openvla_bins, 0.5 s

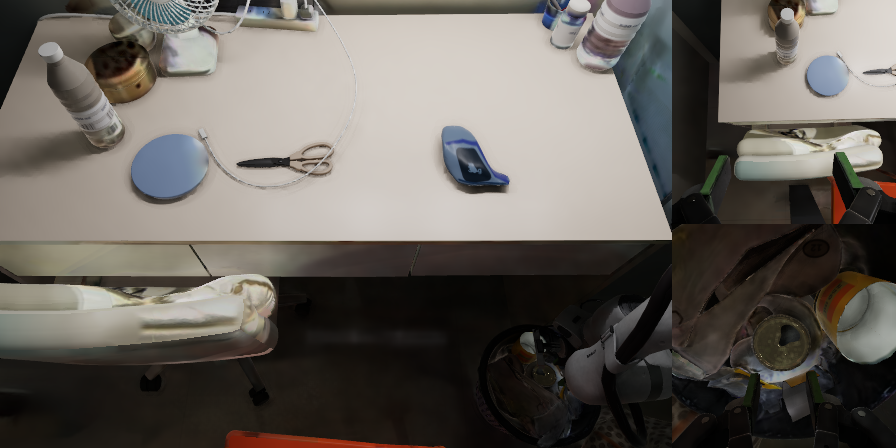R 530 349 1110, -1 59 81, 5 -81 58, 45. L -445 -93 395, 0 -5 100, 100 0 0, 90. Camera 1445, -1 -46 -89

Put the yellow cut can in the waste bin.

125 113 100 128 128 128 141 128 128 128 128 128 128 253
